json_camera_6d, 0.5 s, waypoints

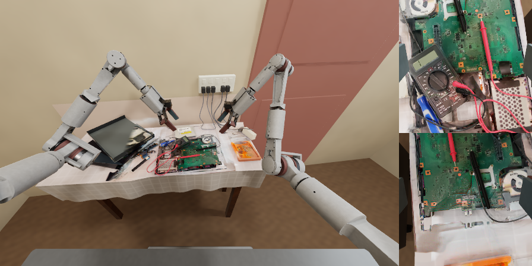R 93 -30 624, -52 66 54, 0 -64 77, 78. L -108 -40 635, 53 65 54, 0 64 -77, 78. Base. Head 0 39. Camera 579, 0 -77 -64
{"right": {"position": [0.093, -0.030, 0.624], "rotation": [-0.853, -0.402, -0.332, 0.000, -0.638, 0.770], "gripper": 0.078}, "left": {"position": [-0.108, -0.040, 0.635], "rotation": [0.848, -0.409, -0.338, 0.001, 0.638, -0.770], "gripper": 0.078}, "base": [0.000, 0.000, 0.000], "head": [0.000, 0.679]}

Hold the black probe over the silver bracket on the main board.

{"right": {"position": [0.093, -0.030, 0.624], "rotation": [-0.854, -0.402, -0.332, 0.000, -0.637, 0.771], "gripper": 0.078}, "left": {"position": [-0.108, -0.040, 0.635], "rotation": [0.849, -0.409, -0.336, 0.003, 0.639, -0.769], "gripper": 0.078}, "base": [0.024, 0.001, 0.000], "head": [0.000, 0.679]}
